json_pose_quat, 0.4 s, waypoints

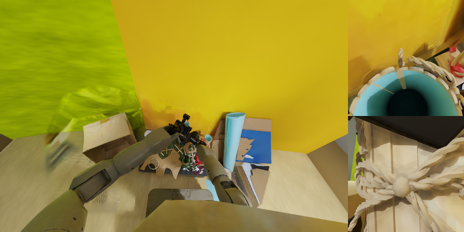R 573 -1 277, 47 80 38, 86 -51 0, 87. L 572 -24 347, 58 -43 -69, -60 -80 -1, 68. Base. Camera 157 61 1033, 60 0 -80, 1 -100 1
{"right": {"position": [0.573, -0.001, 0.277], "rotation": [0.414, -0.483, -0.275, -0.721], "gripper": 0.087}, "left": {"position": [0.572, -0.024, 0.347], "rotation": [0.120, 0.871, -0.295, 0.374], "gripper": 0.068}, "base": [0.000, 0.000, 0.000]}

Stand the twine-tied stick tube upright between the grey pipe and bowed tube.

{"right": {"position": [0.573, -0.007, 0.275], "rotation": [0.409, -0.488, -0.276, -0.720], "gripper": 0.090}, "left": {"position": [0.572, -0.022, 0.346], "rotation": [0.128, 0.871, -0.300, 0.368], "gripper": 0.062}}
